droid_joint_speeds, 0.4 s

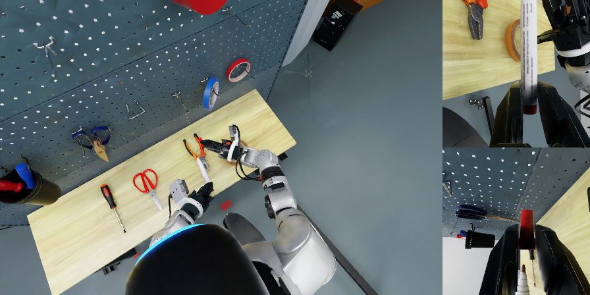R joints -32 -16 -21 39 63 52 37, 348 -111 133, 75 65 -10, 1 -17 -99, 14. L joints -19 17 -29 -21 -90 36 40, 218 -61 130, 43 -70 -57, -3 -64 77, 14. Camera 115 -42 766, 29 -17 -94, -48 -88 1

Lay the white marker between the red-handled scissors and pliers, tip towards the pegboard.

[0.20, -0.09, 0.04, -0.58, -0.13, 0.08, -0.53, 1.00, -0.14, 0.06, 0.01, 0.05, 0.04, 0.05, 0.32, 1.00]
